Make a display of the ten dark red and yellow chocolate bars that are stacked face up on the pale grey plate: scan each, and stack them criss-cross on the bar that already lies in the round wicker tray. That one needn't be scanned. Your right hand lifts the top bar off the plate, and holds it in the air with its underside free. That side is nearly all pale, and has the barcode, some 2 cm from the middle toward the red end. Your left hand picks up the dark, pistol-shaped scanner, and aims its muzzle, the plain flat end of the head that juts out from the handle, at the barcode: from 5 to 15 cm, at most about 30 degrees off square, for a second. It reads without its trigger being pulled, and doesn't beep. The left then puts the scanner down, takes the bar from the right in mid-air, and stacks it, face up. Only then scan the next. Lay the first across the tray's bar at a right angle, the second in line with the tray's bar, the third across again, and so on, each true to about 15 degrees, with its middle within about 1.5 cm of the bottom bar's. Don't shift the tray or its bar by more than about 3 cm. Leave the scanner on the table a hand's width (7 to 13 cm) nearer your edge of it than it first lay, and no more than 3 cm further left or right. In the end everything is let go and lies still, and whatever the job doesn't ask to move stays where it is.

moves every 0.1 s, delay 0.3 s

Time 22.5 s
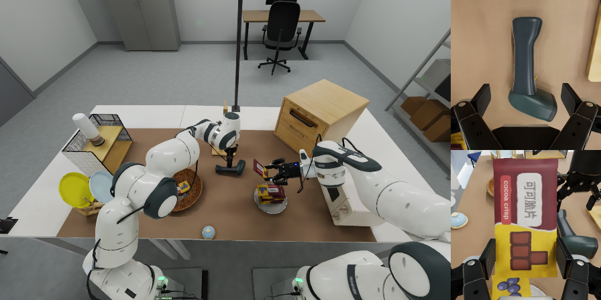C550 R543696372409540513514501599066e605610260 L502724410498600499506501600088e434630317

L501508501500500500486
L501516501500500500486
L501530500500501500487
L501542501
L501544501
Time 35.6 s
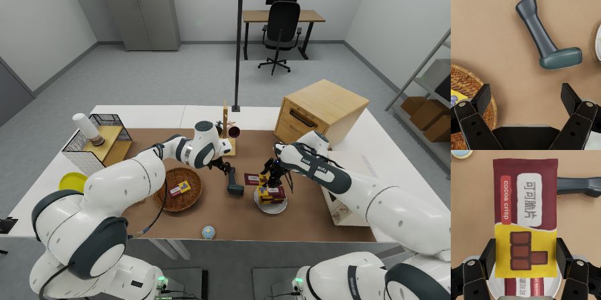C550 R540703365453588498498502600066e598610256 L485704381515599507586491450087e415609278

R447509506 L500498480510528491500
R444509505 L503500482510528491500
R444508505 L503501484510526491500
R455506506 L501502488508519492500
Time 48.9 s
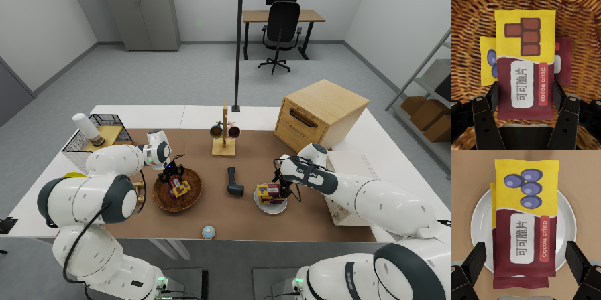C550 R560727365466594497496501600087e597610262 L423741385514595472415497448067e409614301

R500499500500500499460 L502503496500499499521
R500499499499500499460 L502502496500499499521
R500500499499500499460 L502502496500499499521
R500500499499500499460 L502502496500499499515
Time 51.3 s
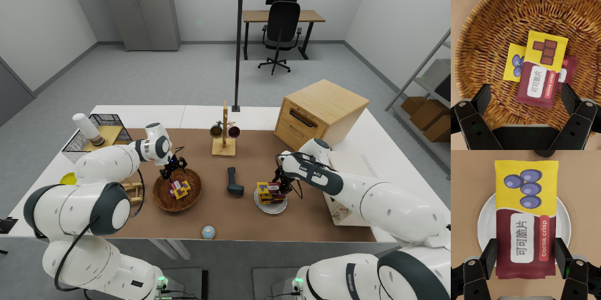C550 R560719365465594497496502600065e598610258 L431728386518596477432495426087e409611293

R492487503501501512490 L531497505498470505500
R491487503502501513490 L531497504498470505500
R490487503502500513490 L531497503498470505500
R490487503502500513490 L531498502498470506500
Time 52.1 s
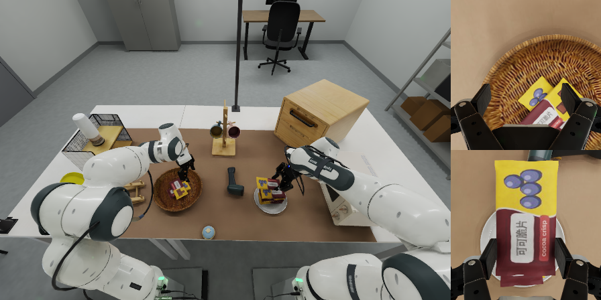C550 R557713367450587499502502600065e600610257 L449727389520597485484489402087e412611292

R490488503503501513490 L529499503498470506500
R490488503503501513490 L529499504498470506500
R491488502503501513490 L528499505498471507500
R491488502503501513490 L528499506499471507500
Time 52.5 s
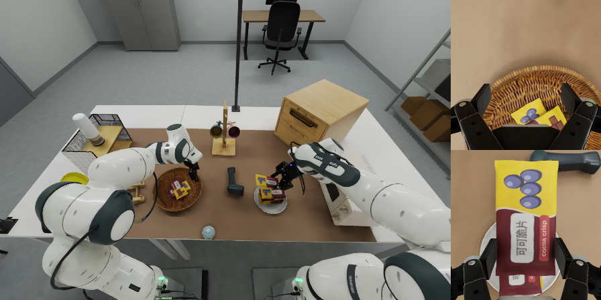C550 R554709368441581501504502600065e601610257 L460726389520598490517487402087e413611292

R492488502503501513490 L528499508499471508500
R492489502504501513490 L529500509498471508500
R492489502504501513490 L530501510498471508500
R492490502504501513490 L530502512498471507500
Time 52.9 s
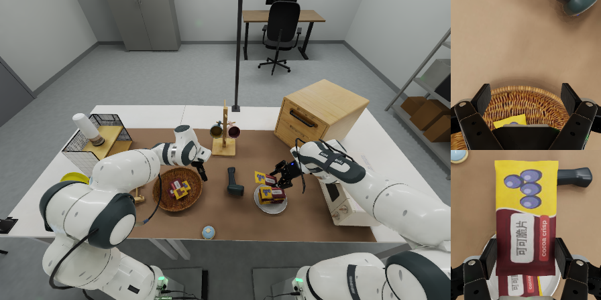C550 R552707368434575502506502600065e602610257 L467725389518598494541487410087e415611291

R492490502503501513490 L531503513498471507500
R492491501503502513490 L531504513499471507500
R493492502503502513490 L531504513499471508500
R493493502503502512490 L532504513499470508500
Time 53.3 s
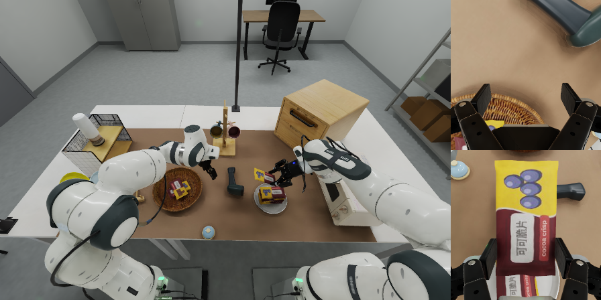C550 R550703369427568504507502600065e603610257 L475724389515599497565488425087e417612292

R493493502503502512490 L532503513498470508500
R493493502504502512490 L532503513498470508500
R493493503504502513490 L531503512498471508500
R494494503503502513490 L530502510497471508500
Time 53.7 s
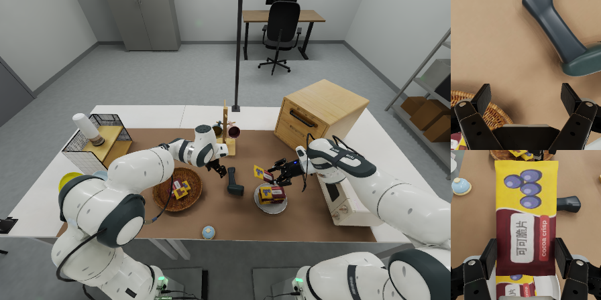C550 R548700370421561506509502600065e603611257 L484724390511599500584491447087e421613295

R496497502503502510490 L520503509497479507500
R497498503503502509490 L518502509497480507500
R496498503503502508490 L516502509498481507500
R496498503503502508490 L515502509498482507500
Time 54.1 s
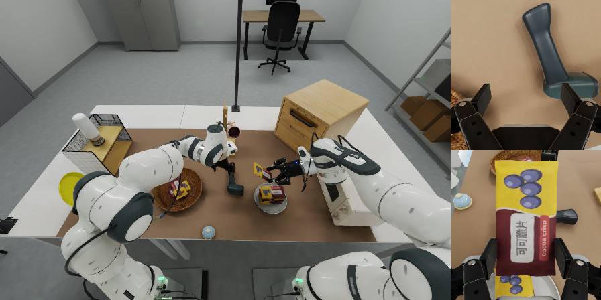C550 R546698370415552508511503599066e604611257 L494723391507600501596493472087e425616299

R498500503503501506490 L512502508498487507500
R498501503503501506490 L510503507498488507500
R498501503503501506490 L508503508498489506500
R498501503503502506490 L507503508499489506500
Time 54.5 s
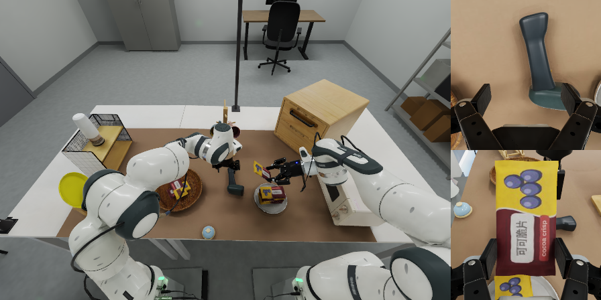C550 R545696371413548509512503599066e604611258 L498723391505600500599495487087e428618301

R499501503503502506490 L507503508499489506500
R499501503503502506490 L507502507499489507500
R499501503503501506490 L507502507499489507500
R499502503503501505490 L505502506499492506500
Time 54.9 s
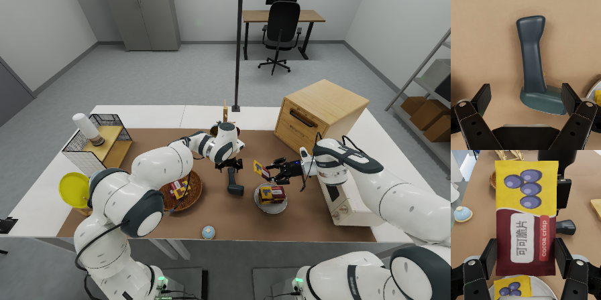C550 R544695371411545510513503599066e605611258 L501723392504600500600496496087e430619303

R500503503503501504490 L502503506499494506500
R500503503503501503490 L499503506499496505500
R500503503503501503490 L498503506500497505500
R501503503503501503490 L498503506500498505500
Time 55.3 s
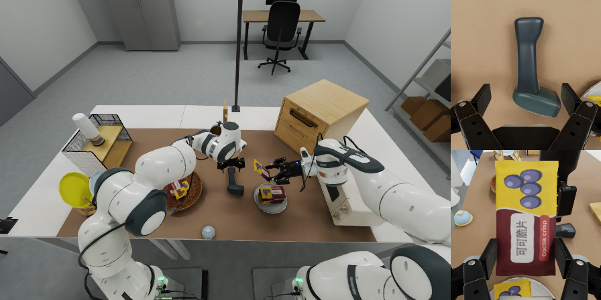C550 R544695371410543510513503599066e605611258 L504723392502600499600498504087e431620304

R501504502502501502490 L498503505500498505500
R501504501 L499503504500499504500
R500502501 L500502503500499503500
L500501502
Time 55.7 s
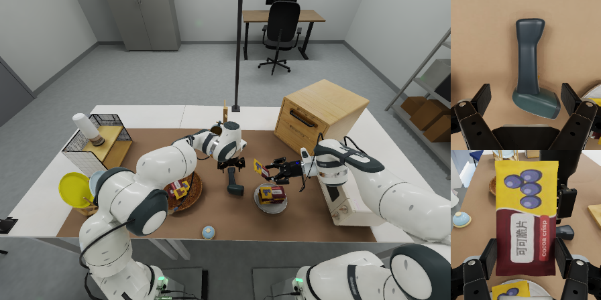C550 R544695371410541511513502599066e605610259 L503723393500600499600500505087e432621304

hold
hold
hold
hold
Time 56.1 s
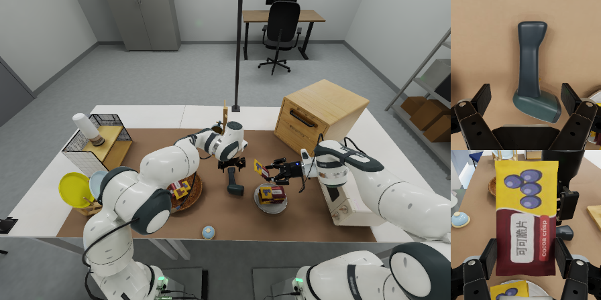C550 R544695371409540512513501599066e605610259 L504724394498600499600502506087e433622305

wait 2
L501506495500501500487
L502512491500501500487
L503526489500501500487
L504539488
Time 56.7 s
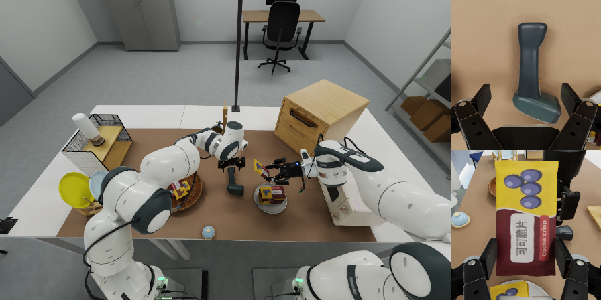C550 R544696372409540512513501599066e605610259 L503724394498600499600502506087e434622305

L505542491
L504547495
L503549498
L503541500
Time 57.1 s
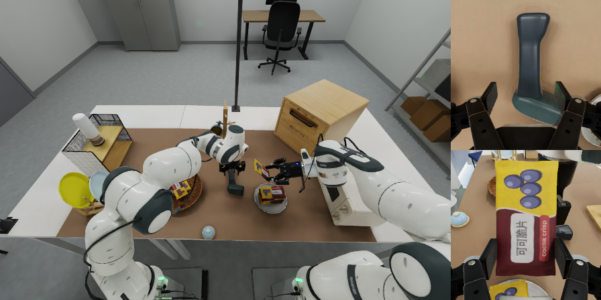C550 R544696372409541512514501599066e605610259 L504731390496600498600504505074e435623306

L503527500502501498460
L503514501502501498460
L504504501502501497460
L504501501502500497460
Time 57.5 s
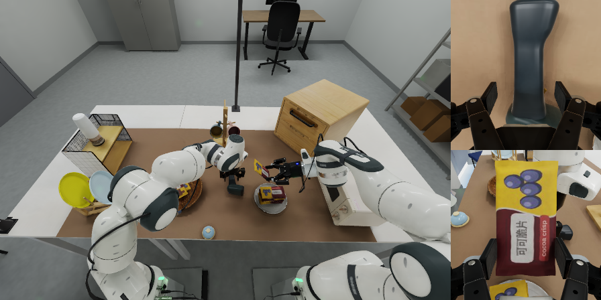C550 R544696372409541512514501599066e605610259 L504744390495600497600505505073e437626309

L503501500502500497460
L503501500502500497460
L502501500501500498460
hold
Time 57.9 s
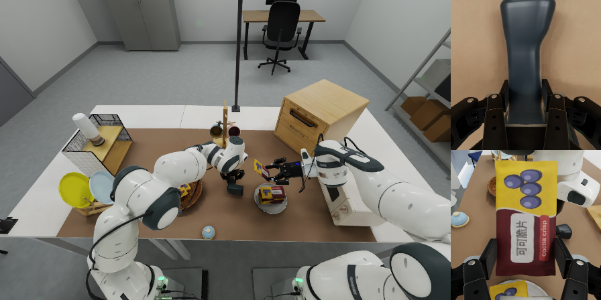C550 R544695372409541512514501599066e605610259 L504745390496600498600504505043e438627309

L499501498
L498501498
L498501498
L500491498499500498490
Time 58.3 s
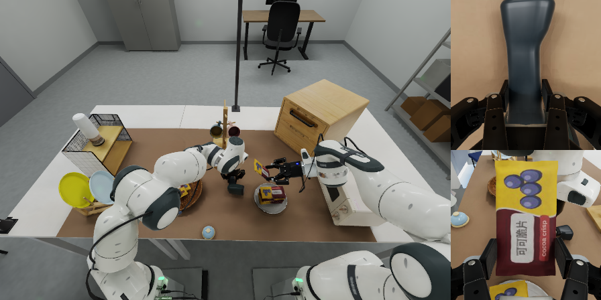C550 R544695372409541512514501599066e605610259 L505745390497600499600503505043e438626309

L501481499499500496490
L506473502497500491490
L510466505496500485490
L513463507495501480490
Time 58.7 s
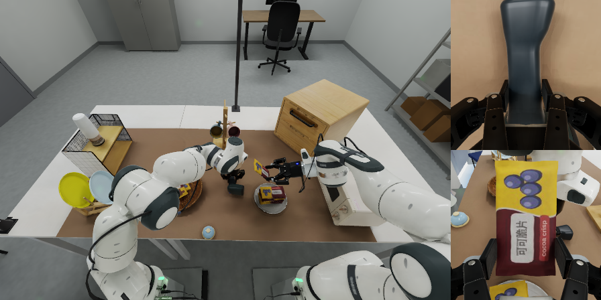C550 R544695372409541512514501599066e605610259 L505744390498600499600502505043e436626309

L514464509495501477490
L515466509495501476490
L517467509495502475490
L518469508495502476490
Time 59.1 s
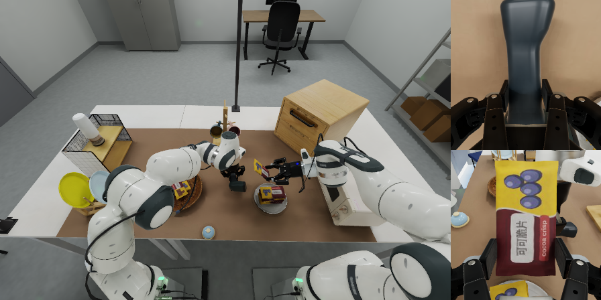C550 R544695372409541512514501599066e605610259 L509735392517598494598483508043e432623309

L518469508496502477490
L516474507497502482490
L514478505498502486490
L512483503499503490490
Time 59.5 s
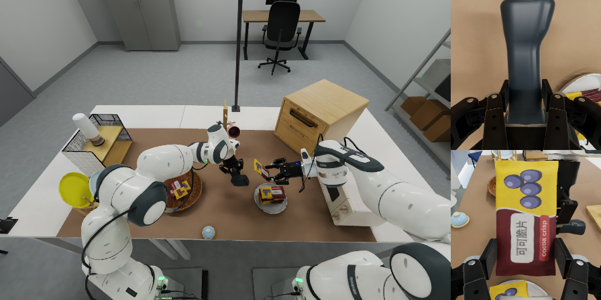C550 R544695372409541512514501599066e605610259 L512729394537592489593464510043e428622310

L510485501499503493490
L509487501500503495490
L508488501500503496490
L507488501500503496490
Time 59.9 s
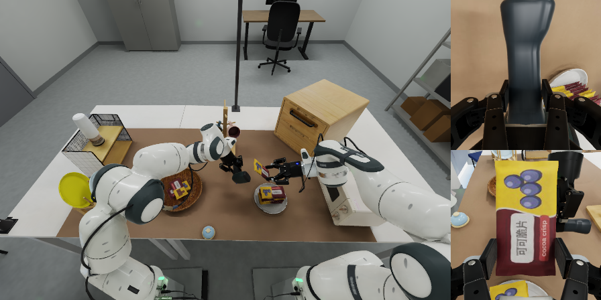C550 R544695372409541512514501599066e605610259 L513726395545588487589456511043e427622310

L507489502500503496490
L505490502499502497490
L504492501
L502495500
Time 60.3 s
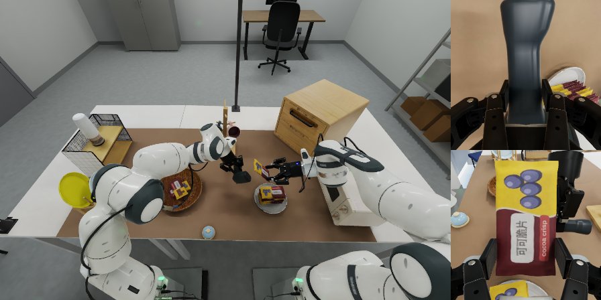C550 R544695372409541512514501599066e605610259 L514725395547588487588454510043e426622310

hold
hold
L499503500
L499503501
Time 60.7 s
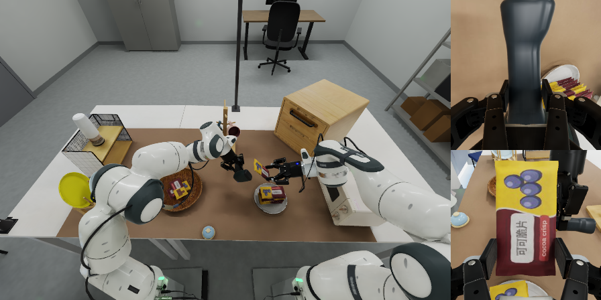C550 R544695372409541512514501599066e605610259 L515723395548587486588453509043e426622310

L500503501
L500503501
L500503501
L501502501
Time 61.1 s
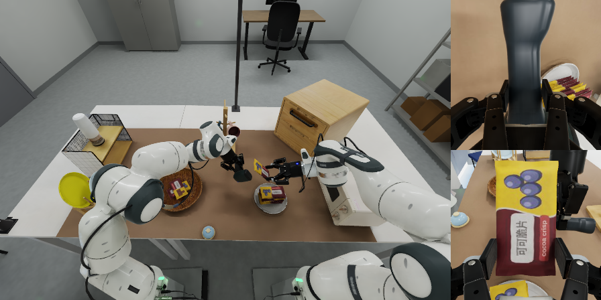C550 R544695372409541512514501599066e605610259 L515723395548587485588453510043e426622310

hold
hold
hold
hold
hold
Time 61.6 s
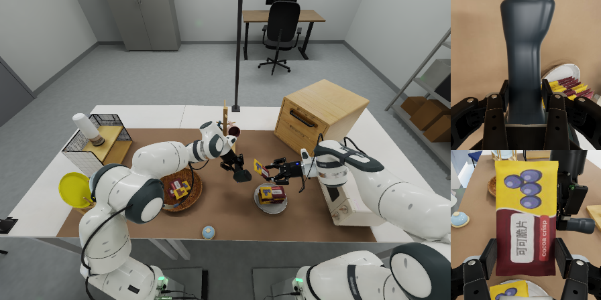C550 R544695372409541512514501599066e605610259 L515723395548587485588453510043e426622310

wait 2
L497497497
L493493495
L493493495
L493493495
L494493494
L495494493
L495495494
L495498494
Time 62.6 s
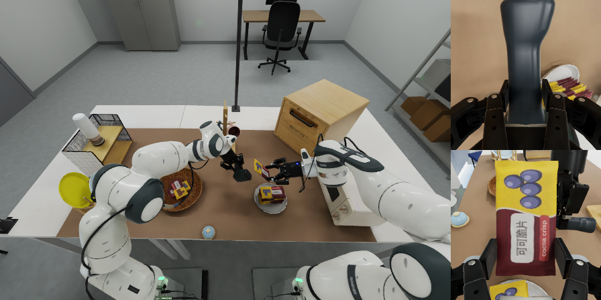C550 R544695372409541512514501599066e605610259 L515723396548587486588453510043e426622310

L496500496
L497501497
hold
hold
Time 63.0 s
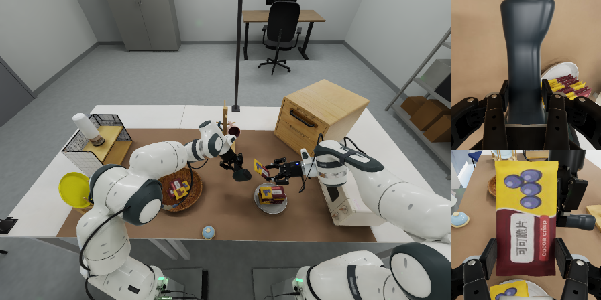C550 R544695372409541512514501599066e605610259 L514721394548587485588453510043e426621309

L501501502
L501500502
L499503502501500502490
L497506501502500505490
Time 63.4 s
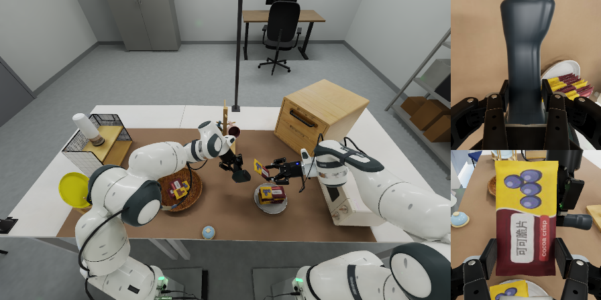C550 R544695372409541512514501599066e605610259 L513722393547587485588454509043e426621308

L492513500504500512490
L487521498505500518490
L485526497506499523490
L485529497507498526490
L484530499508497527490
L484531500509497527490
L486533502508497524490
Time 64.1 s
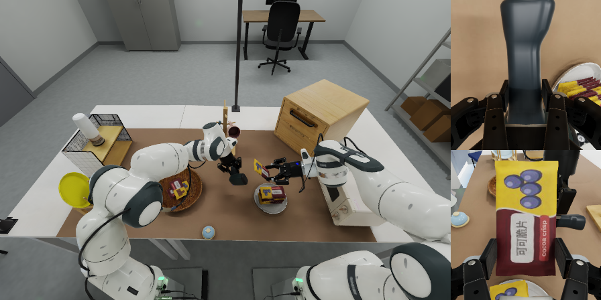C550 R544695372409541512514501599066e605610259 L508728391530595488595471505043e427621307

L488534503507498521490
L493535504506498515490
L496535506504498510490
L500526507504498506523
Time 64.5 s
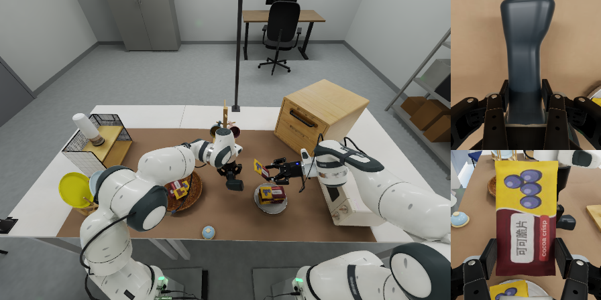C550 R544695372409541512514501599066e605610259 L502736390507600495600493504043e431622307

L502517509504498504523
L504509510504498503523
L505505509505498502517
L505504509505498502500
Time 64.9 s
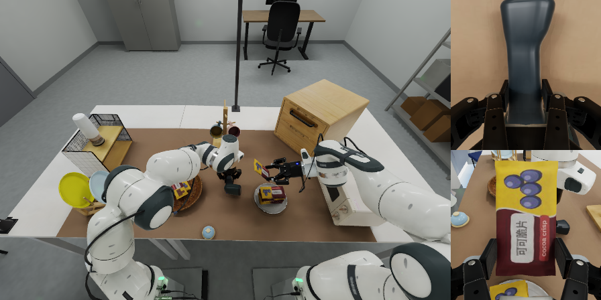C550 R544695372409541512514501599066e605610259 L500743389500600495600500504049e434624308

L505504508504499502500
L505505506503499502500
L504505505
L503505505
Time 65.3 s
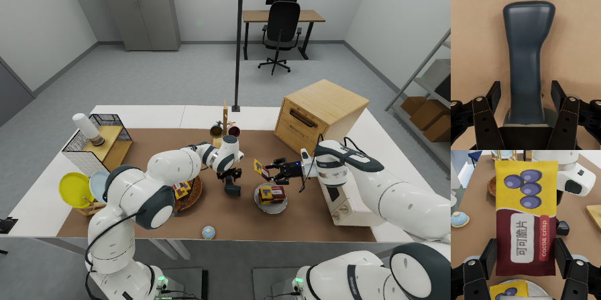C550 R544695372409541512514501599066e605610259 L501743390499600498600501505066e434624309

L502503504
L501501503
hold
R500501499500500498490 L500491500500500500522
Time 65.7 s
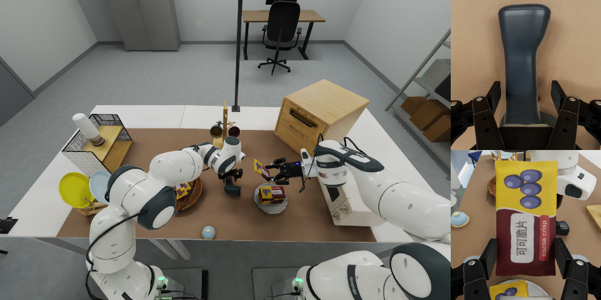C550 R544695372409541512514501599066e605610259 L501745391498600499600502506066e435625309

R499502499500499496490 L499483499500500500522
R498503499500498492490 L498469497500501500520
R498504499500498489490 L495456494499502500508
R497504500500498489490 L492452491498503501500
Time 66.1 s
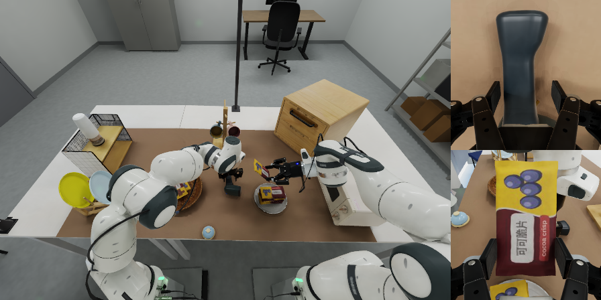C550 R544696371410542511513501599066e605610259 L502744392498600500600502506080e435625309

R497505500500498486490 L486448487499509500500
R497506499500498484490 L480449483499515500500
R498505500501498487490 L479462483499514500500
R497505500501498486490 L472465479499518499500
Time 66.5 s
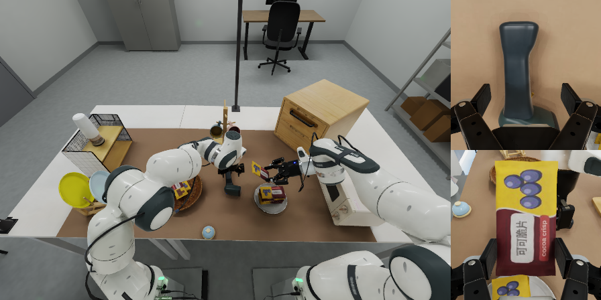C550 R543698371416554507510501600066e604610258 L503731393499600502600501503087e433622306

R498506499500498485490 L468467475499523499500
R498508499500497482490 L464465471499528498500
R496508499500497481490 L462461468499530497500
R496508500500496480490 L462460465499530497500
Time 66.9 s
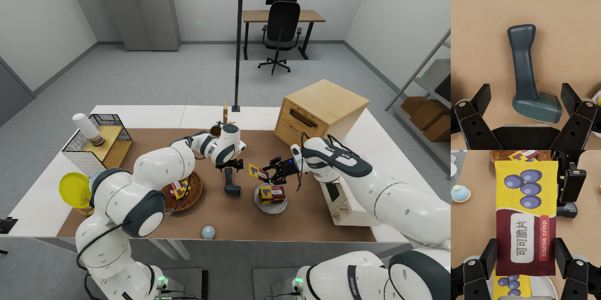C550 R542699370424565505507501600066e602610257 L499722393500600504599500490087e428618301

R496508501500496480490 L463459463499531496500
R496509502500496480490 L468464463499531496500
R495510503500497481490 L472469463499531496500
R489511504500497484490 L481479465499531496500
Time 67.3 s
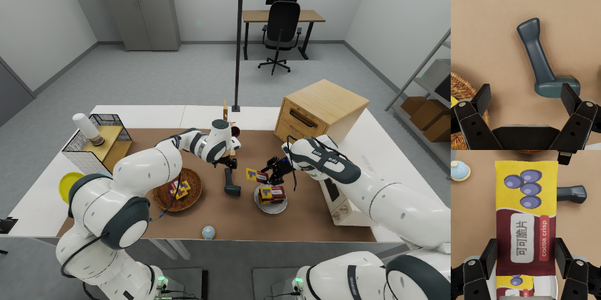C550 R541702369439579501502501600066e600610257 L490711390503600506593499463087e421613292

R482512505500498486490 L489487467499531496500
R470512507500498491490 L496494469499531495500
R461512508499499495490 L500497472500531495500
R454512508 L502498474500531495500
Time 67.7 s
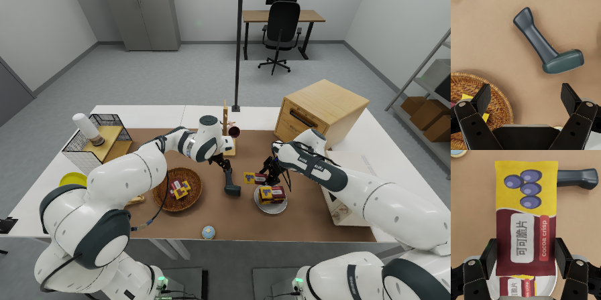C550 R539703368455589498499501600066e598610258 L485702385508599507578498438087e415610284

R450512508 L504498475501531495500
R448512508 L506498476501531494500
R446511507 L507498476502531494500
R449510507 L507497477502531494500
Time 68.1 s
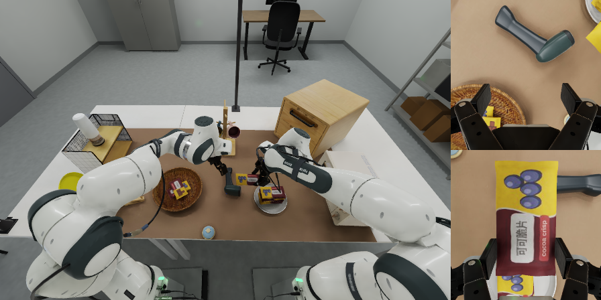C550 R528706369459591498498502600066e594610263 L486701381512599505557497418087e413609280

R452510507 L506497477502531494500
R463508506 L506498477502530494500
R472507506 L506500478502529494500
R483506505 L506509480501523495500
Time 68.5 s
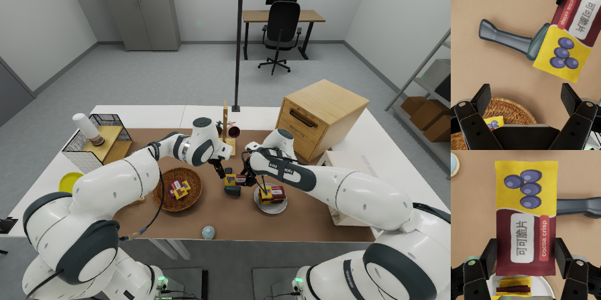C550 R513708370459591497498502600066e591610270 L489700377516599503531498405087e412608279

R490505505 L506515482500517495500
R494504504 L504515485500512496500
R495503503 L503516487499508497500
R495503502 L503515490499505497500
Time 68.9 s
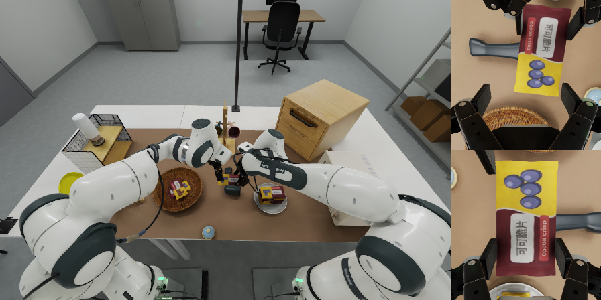C550 R508709370459591497498503600066e590610274 L491701375519598501509499400087e411608278

R495504502 L504515491499504497500
R496504502 L504515492499503497500
R497503502 L504514491499503497500
R499502501 L503513491499503497500
